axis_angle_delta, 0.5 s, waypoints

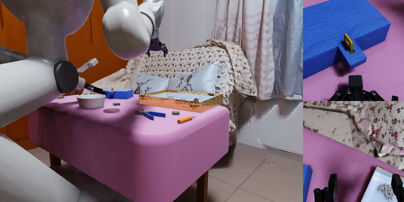R 460 -218 231, 80 15 -58, 16 -99 -3, 69. L 372 30 31, 82 -37 -44, -41 -91 0, 0. Camera -518 -566 180, 92 35 -17, 36 -93 -1

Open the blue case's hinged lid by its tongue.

left position: -0.5 -1.3 -0.9; rotation: -0.25 -0.58 -0.77 1.4
